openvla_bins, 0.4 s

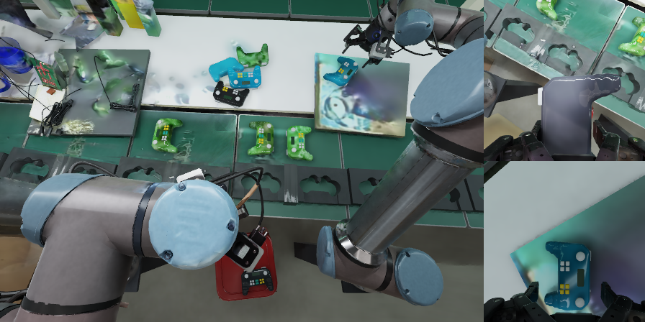R 431 -392 816, -12 23 97, 78 63 -6, 88. L -63 145 478, -7 30 95, 91 -36 18, 72. Camera 757, 0 -33 -94

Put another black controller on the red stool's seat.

128 128 128 128 128 128 254 147 141 146 127 129 131 91
